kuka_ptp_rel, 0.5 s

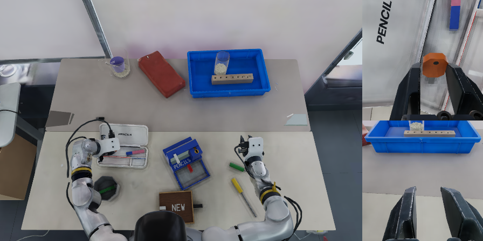R joints -68 -93 104 1 103 -25 -1, 365 -313 127, 94 3 -34, 3 -100 0, 24. L joints -69 47 -56 67 -11 -16 -69, 383 208 46, 27 -39 -88, -96 -12 -24, 23. Camera 36 -45 1039, 42 -3 -91, -7 -100 0

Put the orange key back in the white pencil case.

R: GRIP(24.3)
L: PTP_REL {A1 -0.10, A2 -0.55, A3 -0.01, A4 1.55, A5 0.15, A6 -1.02, A7 0.00}
L: GRIP(0.0)
